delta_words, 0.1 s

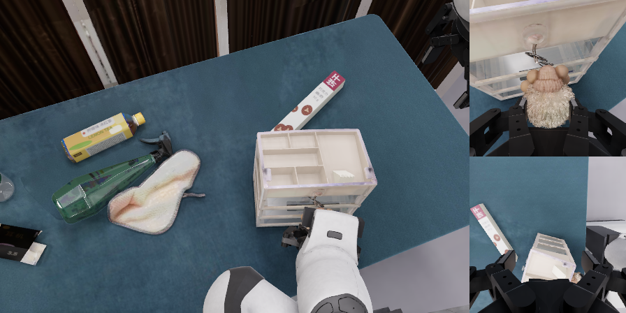R 330 476 370, 2 100 -1, 30 -2 -95, 85. L 161 722 195, 14 83 55, 98 -2 -22, 44. Camera 887, 0 89 45, 100 0 0

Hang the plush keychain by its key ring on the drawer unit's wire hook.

R right 0 L left 2 down 3 near 1 tipaway 1 cw 1 close 27
